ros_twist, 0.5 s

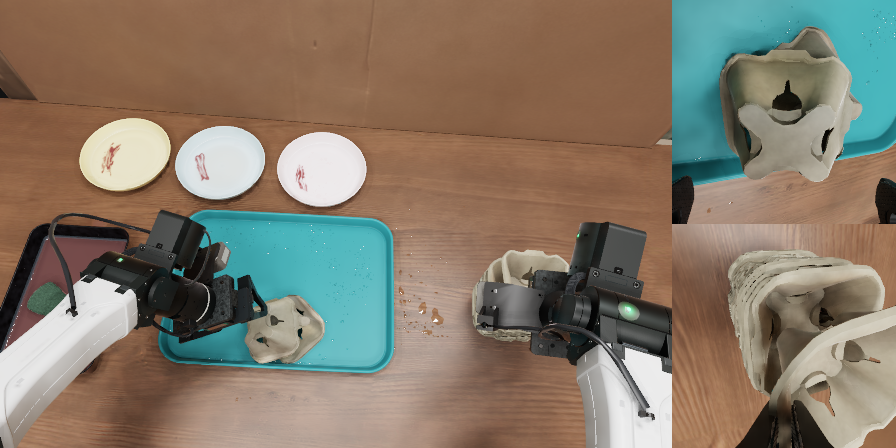R 283 -321 207, 37 -13 -92, 93 -3 38, 8. L 269 111 110, 10 -47 -87, 19 -85 49, 86. Camera 51 -42 847, 47 2 -88, 7 -100 2

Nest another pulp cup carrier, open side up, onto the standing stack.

right_twist: {linear: {x: 0.000, y: -0.001, z: 0.001}, angular: {x: -0.01, y: 0.00, z: 0.01}}
right_gripper: {position: 0.000}
left_twist: {linear: {x: 0.000, y: 0.000, z: 0.000}, angular: {x: 0.00, y: 0.00, z: 0.00}}
left_gripper: {position: 0.087}
